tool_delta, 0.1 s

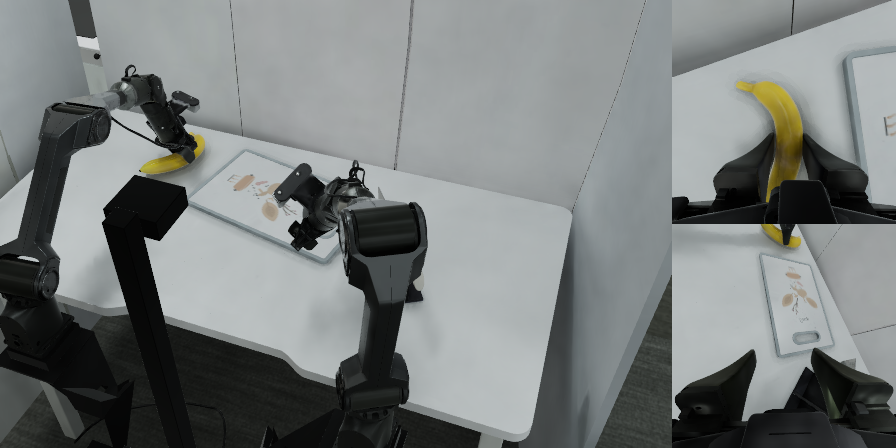R -45 876 975, -26 74 62, 63 -36 69, 70. L -353 1006 1349, 21 95 23, 76 -2 -64, 35. Camera 1029, 0 67 74, 100 0 0

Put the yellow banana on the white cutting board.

R481508471499499509500 L498499502501499500465
